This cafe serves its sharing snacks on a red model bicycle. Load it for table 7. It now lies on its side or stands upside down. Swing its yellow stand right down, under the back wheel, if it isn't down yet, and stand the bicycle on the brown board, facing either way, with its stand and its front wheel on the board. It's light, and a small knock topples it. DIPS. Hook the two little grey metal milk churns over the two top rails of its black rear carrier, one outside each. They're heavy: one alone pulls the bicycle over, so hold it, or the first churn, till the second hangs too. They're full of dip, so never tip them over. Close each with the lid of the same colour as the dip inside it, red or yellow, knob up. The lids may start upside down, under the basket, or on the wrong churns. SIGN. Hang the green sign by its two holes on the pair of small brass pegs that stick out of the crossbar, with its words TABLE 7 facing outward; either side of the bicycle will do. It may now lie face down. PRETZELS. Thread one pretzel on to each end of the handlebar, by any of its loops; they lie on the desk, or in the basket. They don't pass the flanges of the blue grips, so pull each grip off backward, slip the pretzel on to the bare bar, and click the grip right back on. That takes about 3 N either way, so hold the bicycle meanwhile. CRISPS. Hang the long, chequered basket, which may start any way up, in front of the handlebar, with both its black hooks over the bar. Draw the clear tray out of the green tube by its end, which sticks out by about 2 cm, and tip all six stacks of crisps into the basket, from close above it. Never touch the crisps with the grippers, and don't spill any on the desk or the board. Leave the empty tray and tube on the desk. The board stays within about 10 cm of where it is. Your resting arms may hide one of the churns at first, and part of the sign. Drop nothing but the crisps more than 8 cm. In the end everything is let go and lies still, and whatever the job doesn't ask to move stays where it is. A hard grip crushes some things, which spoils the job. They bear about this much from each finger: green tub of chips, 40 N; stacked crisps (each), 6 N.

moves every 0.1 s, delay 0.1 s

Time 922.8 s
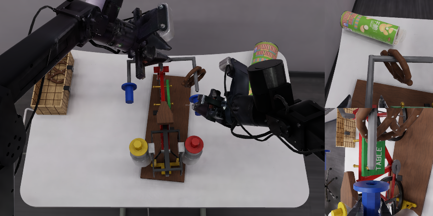C565 R518670327432564536570571504017 L505664357578562506507500400027

R501498504
R501498504
R501498503
R501498503
R501498503
R500498504
R500498503
R501498503
R501499503
R500499502
R500498502
R501499502
R501499502
R500499503 L505504500
R500499504 L509507500
R501499506 L515511501
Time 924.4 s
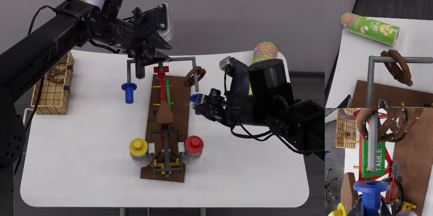C565 R518670327432564537570571504017 L506664357579562506507501400027

R501499507 L518517502
R500499506 L514517502
R500499505 L509512504
R500499503 L504507504
